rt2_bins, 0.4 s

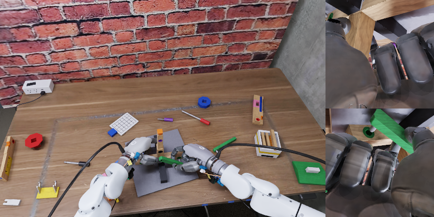R 447 -36 50, 5 67 -74, -100 9 1, 9, tips -51 -156 226, -50 -172 227, -26 -147 132, -5 -150 127, 11 -158 120. L 491 6 53, 1 -50 -86, 100 1 1, 24, tips -72 151 216, -71 184 216, -34 149 119, -14 153 120, 4 157 115. Camera 41 66 873, 64 -10 -76, -15 -99 0

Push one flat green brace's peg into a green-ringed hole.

0 134 128 128 126 130 126 255 128 128 128 128 128 128 128 128 128 128 128 128 128 128 128 128 128 128 128 128 128 255 128 128 128 128 128 128 128 128 128 128 128 128 128 128 128
